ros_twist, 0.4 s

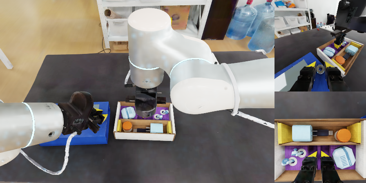R 559 8 37, -1 0 -100, 6 100 0, 8. L 527 162 75, 55 -51 -67, -68 -73 0, 22. Camera 173 35 595, 67 0 -75, -1 -100 -1

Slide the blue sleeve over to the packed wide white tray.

right_twist: {linear: {x: -0.012, y: 0.013, z: 0.000}, angular: {x: 0.00, y: 0.00, z: -0.03}}
right_gripper: {position: 0.000}
left_twist: {linear: {x: 0.000, y: -0.001, z: -0.002}, angular: {x: 0.00, y: 0.01, z: 0.00}}
left_gripper: {position: 0.008}
